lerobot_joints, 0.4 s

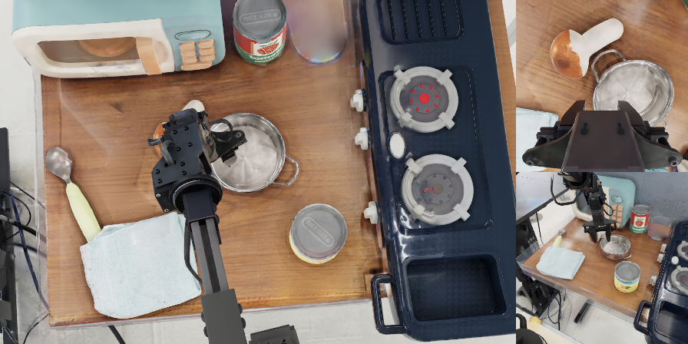R joints 10 24 9 -8 54 -11, 360 45 58, 7 -10 -99, 42 -90 12, 35. Camera 151 2 992, 20 -1 -98, -6 -100 0
{"j1.pos": 10.3, "j2.pos": 23.6, "j3.pos": 8.6, "j4.pos": -8.3, "j5.pos": 54.0, "j6.pos": -11.4, "grip.pos": 62}

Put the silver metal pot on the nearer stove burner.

{"j1.pos": 10.0, "j2.pos": 24.3, "j3.pos": 8.3, "j4.pos": -8.5, "j5.pos": 54.6, "j6.pos": -11.9, "grip.pos": 61}
